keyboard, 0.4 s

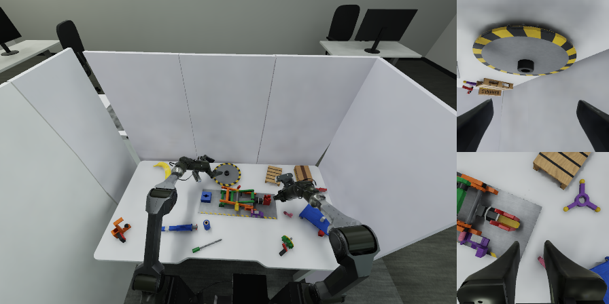R 266 820 466, -11 92 37, 95 -1 32, 27. L -73 847 672, 74 57 37, -46 3 89, 99. Camera 944, 0 73 68, 100 0 0

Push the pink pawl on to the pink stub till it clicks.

R> d34 f21 s43 k4 e26 j10
